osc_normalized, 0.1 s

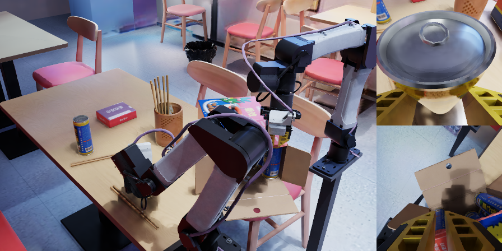R 51 -8 184, -16 22 -96, 80 60 1, 11. L 289 267 69, 70 -49 -52, -55 -83 5, 51. Camera -406 728 729, 64 -58 -51, -67 -74 0

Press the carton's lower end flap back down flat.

[0.008, 0.020, -0.078, -0.063, -0.060, 0.037, 0.78, 0.000, 0.000, -0.027, -0.003, -0.005, 0.002, 0.84]
